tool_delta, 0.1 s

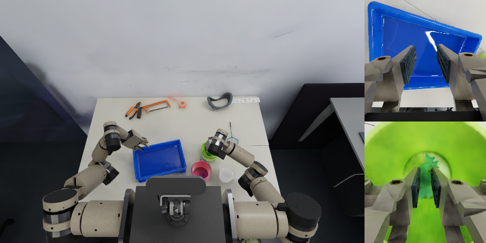R 151 1184 520, -9 98 16, 97 4 26, 13. L -229 1064 486, 31 95 11, 83 -32 46, 28. Camera 1241, -1 85 52, 100 2 0

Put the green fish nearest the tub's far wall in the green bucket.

R500500500500500500514 L500500500500500500501
